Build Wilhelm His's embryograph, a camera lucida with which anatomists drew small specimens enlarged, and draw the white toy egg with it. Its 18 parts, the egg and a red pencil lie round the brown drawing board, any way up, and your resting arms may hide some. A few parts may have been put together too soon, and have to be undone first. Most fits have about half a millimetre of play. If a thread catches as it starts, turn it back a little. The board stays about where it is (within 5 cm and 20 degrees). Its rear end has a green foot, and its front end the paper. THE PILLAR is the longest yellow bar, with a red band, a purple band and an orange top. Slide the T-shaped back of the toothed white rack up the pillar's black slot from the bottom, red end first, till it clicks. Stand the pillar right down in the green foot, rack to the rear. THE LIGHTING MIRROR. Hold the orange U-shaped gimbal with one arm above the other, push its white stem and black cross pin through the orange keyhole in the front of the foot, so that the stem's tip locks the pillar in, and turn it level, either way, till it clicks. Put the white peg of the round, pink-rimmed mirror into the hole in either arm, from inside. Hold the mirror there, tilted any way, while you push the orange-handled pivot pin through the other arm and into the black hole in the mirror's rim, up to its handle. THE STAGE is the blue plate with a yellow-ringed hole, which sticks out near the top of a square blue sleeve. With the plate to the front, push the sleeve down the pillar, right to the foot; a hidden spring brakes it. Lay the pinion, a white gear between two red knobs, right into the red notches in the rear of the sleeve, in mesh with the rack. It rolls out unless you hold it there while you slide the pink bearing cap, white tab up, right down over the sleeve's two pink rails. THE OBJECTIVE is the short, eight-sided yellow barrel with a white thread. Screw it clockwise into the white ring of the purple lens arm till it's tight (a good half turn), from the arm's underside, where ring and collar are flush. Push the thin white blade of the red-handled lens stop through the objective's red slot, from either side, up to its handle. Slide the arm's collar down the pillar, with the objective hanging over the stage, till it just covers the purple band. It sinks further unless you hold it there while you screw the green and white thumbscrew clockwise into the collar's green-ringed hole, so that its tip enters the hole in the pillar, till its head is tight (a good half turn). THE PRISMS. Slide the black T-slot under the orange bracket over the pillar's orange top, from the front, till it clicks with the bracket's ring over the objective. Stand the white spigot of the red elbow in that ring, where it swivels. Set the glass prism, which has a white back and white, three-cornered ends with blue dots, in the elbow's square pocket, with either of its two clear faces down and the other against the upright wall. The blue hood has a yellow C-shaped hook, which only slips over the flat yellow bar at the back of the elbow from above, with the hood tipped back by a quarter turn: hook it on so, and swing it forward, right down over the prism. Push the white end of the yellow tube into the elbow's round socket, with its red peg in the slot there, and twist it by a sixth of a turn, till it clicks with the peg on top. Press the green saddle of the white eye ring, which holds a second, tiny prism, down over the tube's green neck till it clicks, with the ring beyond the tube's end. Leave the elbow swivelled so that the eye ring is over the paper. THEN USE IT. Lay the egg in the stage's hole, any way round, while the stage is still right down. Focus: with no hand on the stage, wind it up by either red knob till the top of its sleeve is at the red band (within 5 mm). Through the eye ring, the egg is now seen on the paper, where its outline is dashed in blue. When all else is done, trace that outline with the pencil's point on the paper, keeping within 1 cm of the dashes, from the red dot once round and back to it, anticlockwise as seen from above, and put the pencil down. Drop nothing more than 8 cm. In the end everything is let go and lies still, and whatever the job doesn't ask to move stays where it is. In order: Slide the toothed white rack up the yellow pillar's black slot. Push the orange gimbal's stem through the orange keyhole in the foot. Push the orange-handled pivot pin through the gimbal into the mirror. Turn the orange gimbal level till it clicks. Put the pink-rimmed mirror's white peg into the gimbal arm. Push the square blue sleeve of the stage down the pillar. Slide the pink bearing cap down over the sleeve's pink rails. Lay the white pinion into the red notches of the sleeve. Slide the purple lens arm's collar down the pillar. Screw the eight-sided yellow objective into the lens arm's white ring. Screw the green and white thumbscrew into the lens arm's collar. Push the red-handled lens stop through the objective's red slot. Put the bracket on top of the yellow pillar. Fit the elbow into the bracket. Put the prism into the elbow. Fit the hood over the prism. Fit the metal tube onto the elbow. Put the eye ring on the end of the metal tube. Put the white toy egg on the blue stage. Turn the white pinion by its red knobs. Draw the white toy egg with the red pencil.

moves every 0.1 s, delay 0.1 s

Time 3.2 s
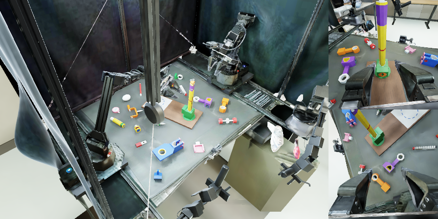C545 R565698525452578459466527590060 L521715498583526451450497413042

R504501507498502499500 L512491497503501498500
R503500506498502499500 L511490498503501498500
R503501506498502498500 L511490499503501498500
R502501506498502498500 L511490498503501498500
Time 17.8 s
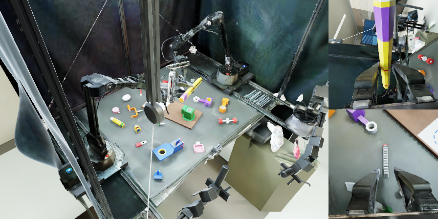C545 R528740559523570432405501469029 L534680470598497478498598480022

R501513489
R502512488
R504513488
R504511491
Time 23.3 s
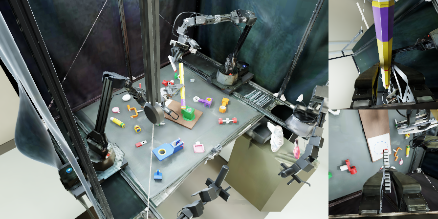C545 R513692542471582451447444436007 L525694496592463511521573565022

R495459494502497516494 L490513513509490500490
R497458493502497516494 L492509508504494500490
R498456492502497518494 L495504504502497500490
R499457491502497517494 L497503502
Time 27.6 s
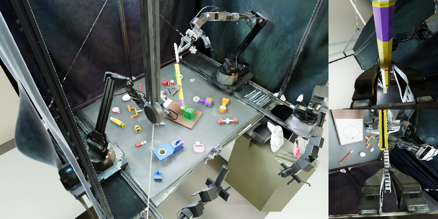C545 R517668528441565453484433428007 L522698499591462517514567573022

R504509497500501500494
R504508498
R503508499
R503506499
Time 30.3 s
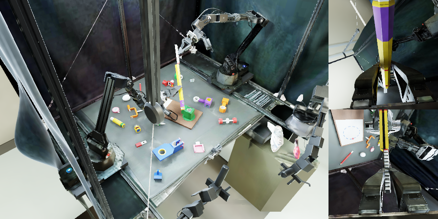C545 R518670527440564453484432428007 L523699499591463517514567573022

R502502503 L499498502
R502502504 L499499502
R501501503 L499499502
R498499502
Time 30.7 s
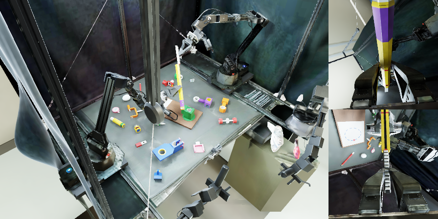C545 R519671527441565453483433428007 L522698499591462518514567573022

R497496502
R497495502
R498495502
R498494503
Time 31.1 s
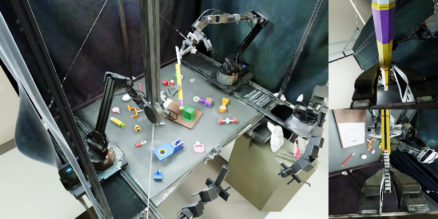C545 R519672527442566452484433427007 L522698499591462518514567573022

R498494504499502502494
R498494505499502502494
R497495504499502502494
R497496503499502502494
R497497502499502502494
R497498501
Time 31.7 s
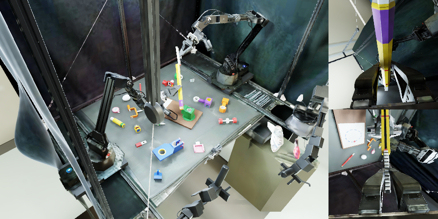C545 R519672527442566452484433428007 L522699499591462517514567573022

R497498502
R497497503
R497495504
R497496504
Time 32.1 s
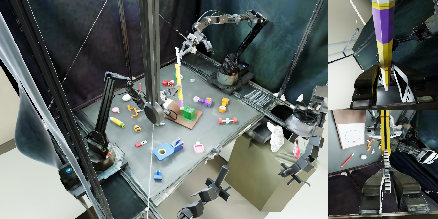C545 R519673526442565452484433428007 L522698499591462517514567573022

R497495504
R497495504
R497496504
R498496504
R498496504
R499496503
R498497502
R499497502
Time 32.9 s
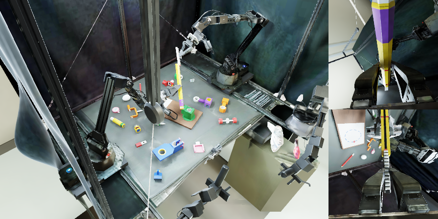C545 R519673526441565452483433428007 L522698500591462518514567573022

R499498501 L500500498
R499498501 L500500498
R499498501 L500500498
R499498501 L501500497
L501501498
L501500497
L500500498
L500500498
L501501498
L501501498
hold
R501505490500499501494 L501501499
R503511478500498502494 L500501499
R505518473
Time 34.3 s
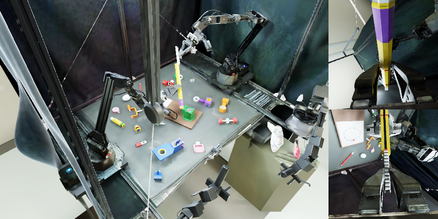C545 R519672526439564453484432428007 L522698500591462518514566573022

R508524471 L501502500
R509528472 L499501504
R510533470500497497494 L497500508
R512536468500496496494 L494498511499497498490
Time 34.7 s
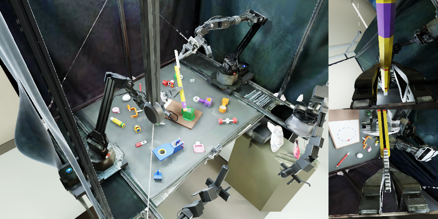C545 R518674521434560454486430430007 L524699496592464514516567573022

R515541464501495495494 L492497514499496498490
R517544461502494494494 L489495518499495498490
R519547460502493493494 L486494523500493497490
R519538467502493493494 L484493525500492497490
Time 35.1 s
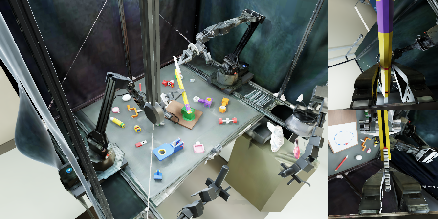C545 R518682514434559454485430431007 L526700494593464512517568571022

R513524479501496497494 L489495517501495498490
R510519483501498498494 L494498509
R511519480500497498494 L497499505
R511514483500497498494 L498500502
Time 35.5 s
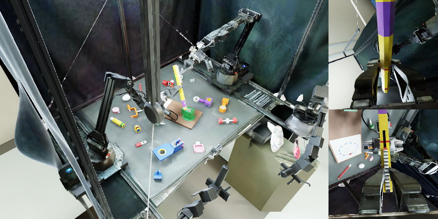C545 R520689508437562454484432429007 L523698499591462517515567572022

R511514485500497498494
R510513487500498498494
R510513487
R510511489500498498494
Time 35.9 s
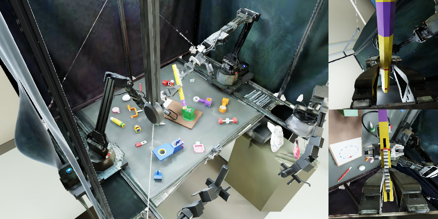C545 R520692506437563455484432429007 L522698499591462517514567573022

R509511489500498498494
R509512489500498498494
R509513489500497498494
R509514489500498498494
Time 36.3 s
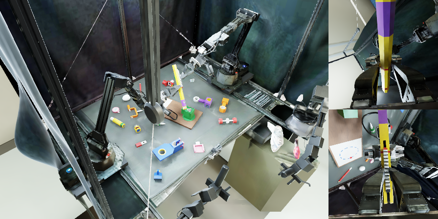C545 R521693505437563455483432429007 L522698499591462517514567573022

R508512490500498498494
R508510491500498498494
R508510493500498498494
R508509493500498498494 L502500498
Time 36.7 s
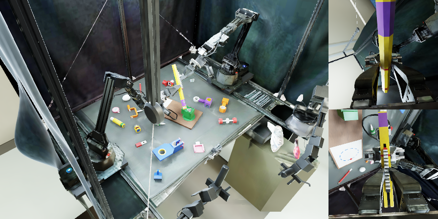C545 R521694504437563455483432429007 L522698500591462517514567573022

R508508493500498498494 L502500499
R508508493500498498494 L502501499
R507507494 L502501499
R506506495
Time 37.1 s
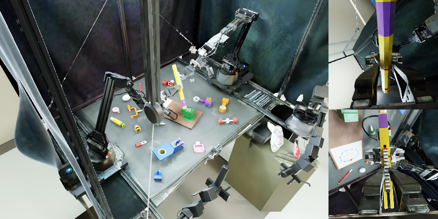C545 R521695503437563454483432429007 L522698499591462517514567573022

R504504498
R503501500
R502501500
R502501500
R502501500
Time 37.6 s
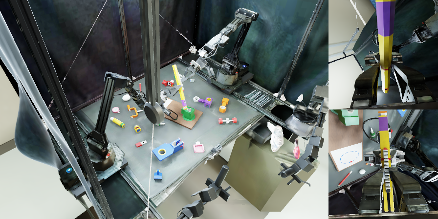C545 R522696502438564454483432429007 L522698499591462517514567573022

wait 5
R499499501500500500514
R498499501500501500513
R498499502500501500509
R493497505 L503500496
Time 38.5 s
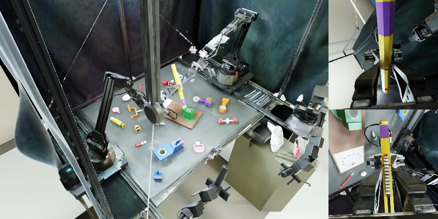C545 R524698501440565453483433428018 L521698501590461518514567573022

R501489511501501501500 L506500493
R511482516 L505501494
R517487510507498499500 L505501494
R518496501513495497500 L504501495
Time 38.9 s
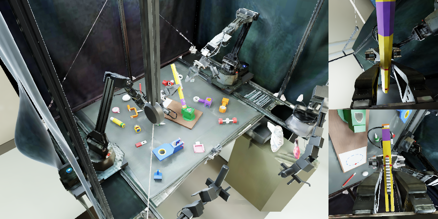C545 R529697503443568455482435426018 L521698501591462518514567573022

R512505494517494496500 L506498495494506500490
R504506489517495498500 L508495495488512498490
R498508488518496500500 L509492495486515498490
R497509488518496501500 L509491495486515498490
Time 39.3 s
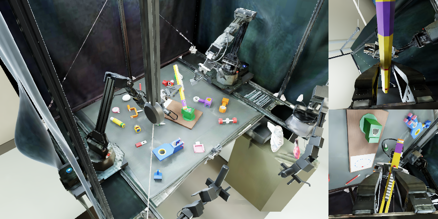C545 R537702501452581466485454412018 L523698499592463513521574564022

R496509488518496502500 L508492496486515499490
R496508488518496502500 L508491496485515499490
R495507488519496503500 L508492496485515500490
R495505488519496505500 L508492496485515501490
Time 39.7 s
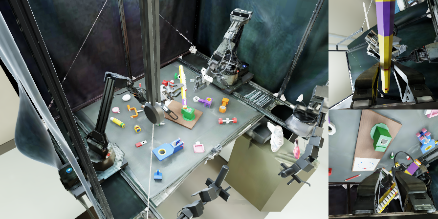C545 R540709496456588484491478403018 L527696497593463503532585543022

R495504488519496507500 L508493496485515501490
R496502487518497508500 L507493496485514502490
R496500487518497509500 L506494496485514503490
R496499486517497510500 L506495496485514504490
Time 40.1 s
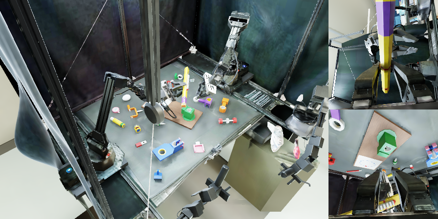C545 R543714492453588504498503400018 L530694495593465493536592517022

R496497484517497511500 L506494496485514504490
R497495483516497512500 L506494497485513505490
R498493482515497514500 L505495497485513506490
R499492481514497515500 L505496497485513506490
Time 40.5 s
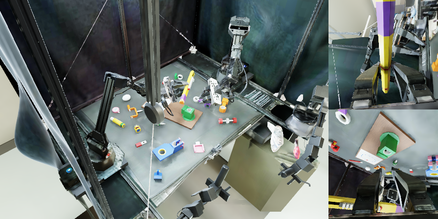C545 R547717487444580521502527404018 L532693493593468483531595491022

R499492479513497516500 L505495498485512507490
R497491479511497516500 L504497498485512508490
R493490485505499512500 L503497499486511509490
R489489492501500507500 L504497499486511509490
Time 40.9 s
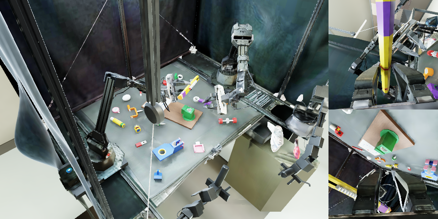C545 R551718481431566531501544410018 L534693491592472473518593468022

R486488496498501504500 L503498500485510510490
R486488497498501502500 L503498500485509510490
R486488498497502502500 L502499501485509511490
R486488498497501502500 L502498501486508511490
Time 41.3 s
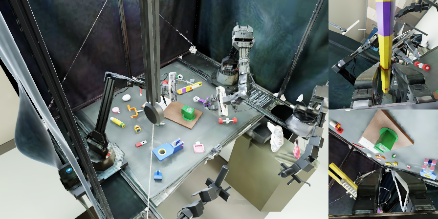C545 R551718480429563531501545411018 L536693489591478465500585448022

R488491500 L501499502486508512490
R492493500 L502500501486507513490
R496494500 L501499502486507513490
R499495499 L501500503486506513490
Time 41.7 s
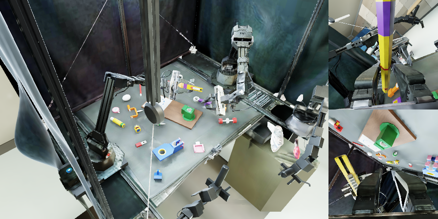C545 R548716480429563531499544410018 L537693488590486458480572434022

R500498499 L501500503486505514490
L500501504486505514490
L500501505486504515490
L500502505487503515490
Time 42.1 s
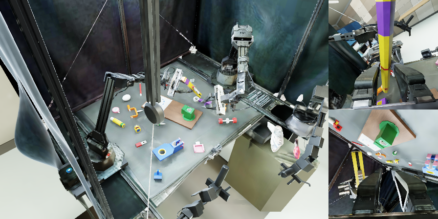C545 R548716479429563531499543410018 L537693487588494452462553424022

L499502506487502515490
L499502506487501516490
L499502507487501516490
L499502507488500516490
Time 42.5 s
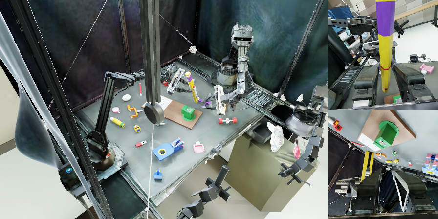C545 R548716479429563531499543410018 L537694487586503449450529418022

L499506509488499516490
L499509510488498516490
L499512509492498510490
L499513508497498505490
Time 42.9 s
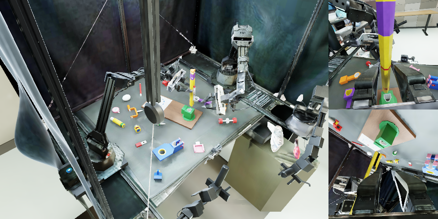C545 R548716479429563531499543410018 L537697487584513447446504416022

L499512506
L499510506499498501490
L499508505
L499509506
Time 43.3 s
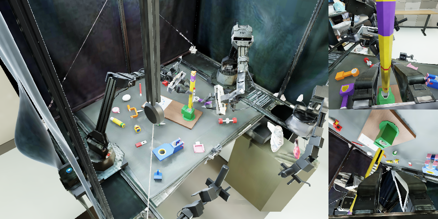C545 R548716479429563531499543410018 L537700488583515447446500416022

L498510505499499500490
L498510505
L498507505
L498504504
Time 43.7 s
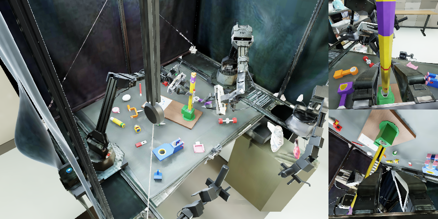C545 R548716479429563531499543410018 L537703488583515446446499416022

L498502504
L498502504
L498502505
L498502504
L498501504
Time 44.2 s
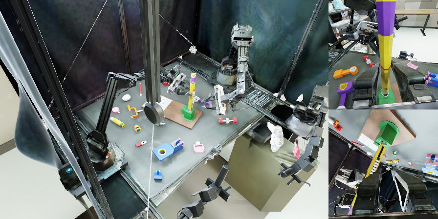C545 R548716479429563531499543410018 L537703488583515446446499416022

L499500503
L499500502
hold
hold
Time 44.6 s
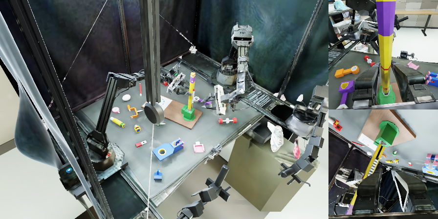C545 R548715479429563531499543410018 L537703489584515447447500415022

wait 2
L500502500499500501490
L500504501
L500506501
L500507501
L499506501
L500506501
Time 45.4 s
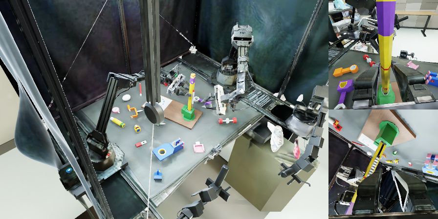C545 R548715479429563531499543410018 L537705489583515447447498415022

L500506500
L500506499
L499506500
L499507500
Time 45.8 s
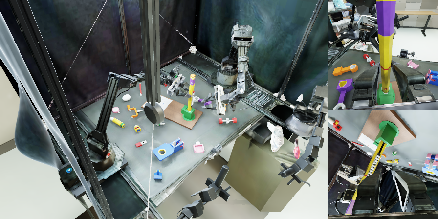C545 R548715479429563531499543410018 L537707489583515447447499416022

L499505500
L500504500
hold
hold
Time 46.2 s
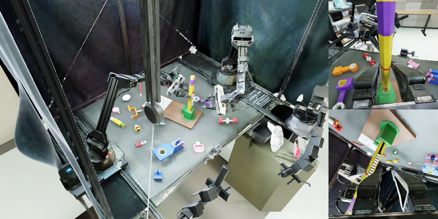C545 R548716479429563531499543410018 L537708489584515447447499415022

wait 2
L500504500
L499507500499501500490
L500508500
L499509500
L500508499
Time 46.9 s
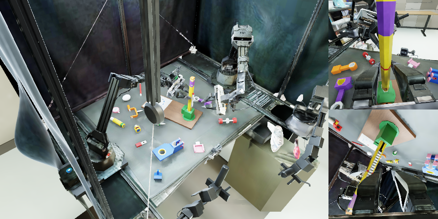C545 R548716479429563531499543410018 L537711489583514447446498416022

L501509499
L501510498
L501510498501500501490
L502508498
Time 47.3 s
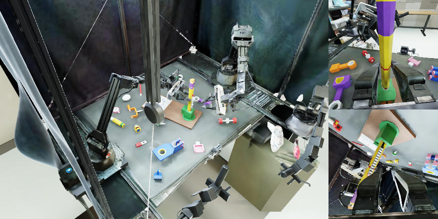C545 R548716479429563531499543410018 L537714489583514447446498416022

L501508498
L501508498
L501508498
L501508498
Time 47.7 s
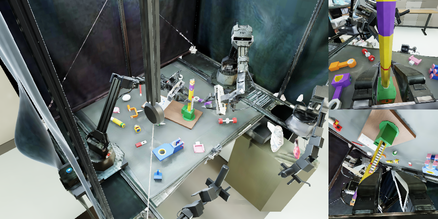C545 R548715479429563531499543410018 L537716489583515447447498415022

L501505498
L501503498
L501504498
L501504498
L501504498
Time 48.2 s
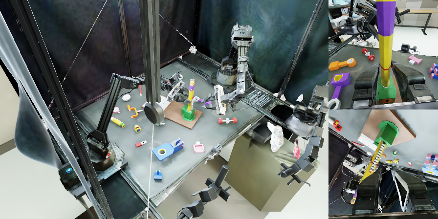C545 R548715479429563531499543410018 L537717489583515447447498415022

L500503498
L500503499
L500502499
L500502499
L500502499
L500502499
L500502499
L500502499
hold
R500500500500500500509 L500498501500500500514
R500499500500500500509 L500495503500500500510
R500500500500500500505 L498495504499500500507
L497490505
